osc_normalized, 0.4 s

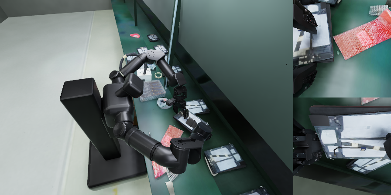R 595 -213 85, 58 33 -75, 64 38 67, 0. L 452 -50 76, 4 -39 -92, -29 88 -39, 82. Camera 34 -578 1019, 15 65 -75, 97 -24 -1

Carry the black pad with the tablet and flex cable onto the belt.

[0.446, -0.271, -0.047, -0.001, -0.002, 0.093, 1.00, 0.396, -0.320, -0.052, -0.003, -0.003, 0.081, -1.00]
